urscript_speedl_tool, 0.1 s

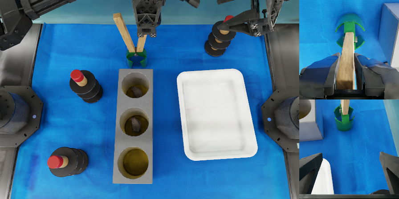R 174 410 342, -80 59 9, 12 1 99, 70. L -8 483 357, 2 100 -3, -3 -3 -100, 16. Camera 676, -1 96 29, 100 1 0

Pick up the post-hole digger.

speedl(in_tool([0.000, 0.000, 0.000, 0.00, 0.00, 0.00]), a=5) # right
rq_move(0) # right
speedl(in_tool([0.000, 0.002, 0.019, 0.00, 0.00, 0.00]), a=5) # left
rq_move(255) # left
